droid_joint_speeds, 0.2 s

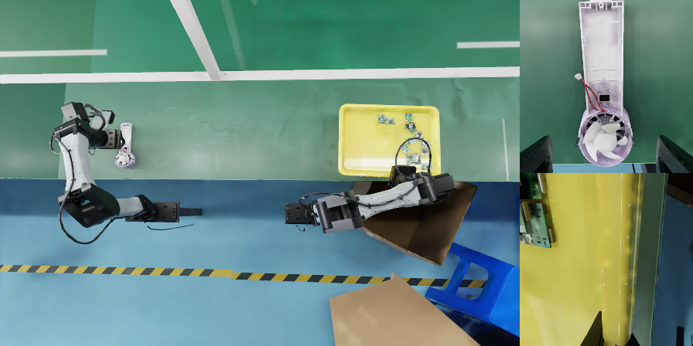R joints -75 88 70 -66 -23 18, 137 -567 132, 40 1 -91, -91 4 -40, 6. L joints 25 86 69 -68 2 25, 251 419 119, 9 0 -100, -1 -100 0, 67. Camera 4 -188 1258, 12 6 -99, 1 -100 -6

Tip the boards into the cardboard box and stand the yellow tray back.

[-0.78, 0.54, 0.68, -0.38, 0.16, -0.52, 1.00, 0.00, 0.00, 0.00, 0.00, 0.00, 0.00, 0.32]
